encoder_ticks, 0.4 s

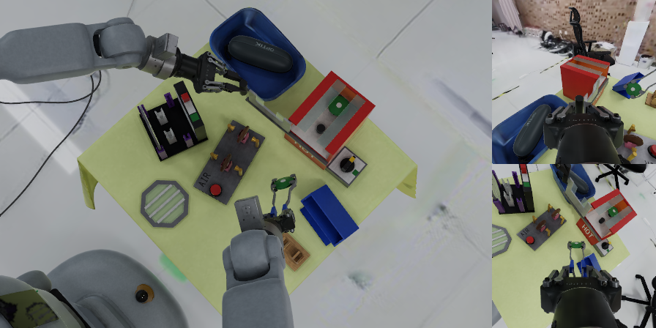R joints 63 59 -118 109 101 -32 5, 531 -155 214, 42 13 -90, 80 -53 30, 36. L joints 0 -39 54 -76 -67 17 23, 681 113 181, 54 -66 -53, -77 -63 0, 19. Camera 361 -228 1448, 15 16 -98, 72 -69 0
2770,2717,707,3288,3202,1687,2108,36,2043,1599,2665,1184,1285,2240,2306,19

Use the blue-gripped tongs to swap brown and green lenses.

2711,2675,684,3386,3274,1895,2336,26,2043,1599,2665,1184,1285,2240,2306,13
